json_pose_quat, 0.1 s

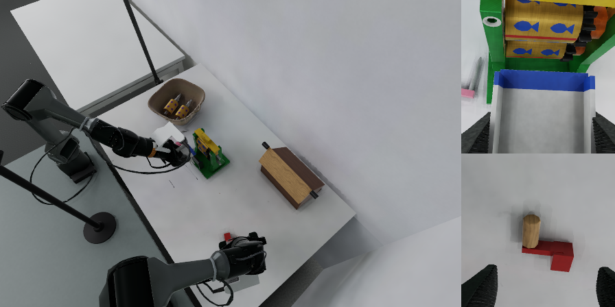R 294 -318 79, 9 32 -94, -94 34 3, 70. L 318 30 124, 60 -10 -79, 5 -99 16, 60. Camera 187 -437 902, 30 41 -86, 80 -60 -1
{"right": {"position": [0.294, -0.318, 0.079], "rotation": [0.129, -0.563, 0.809, 0.106], "gripper": 0.070}, "left": {"position": [0.318, 0.030, 0.124], "rotation": [0.070, 0.945, 0.051, 0.316], "gripper": 0.060}}

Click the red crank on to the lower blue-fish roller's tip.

{"right": {"position": [0.293, -0.311, 0.072], "rotation": [0.138, -0.536, 0.821, 0.138]}, "left": {"rotation": [0.070, 0.945, 0.050, 0.316], "gripper": 0.047}}
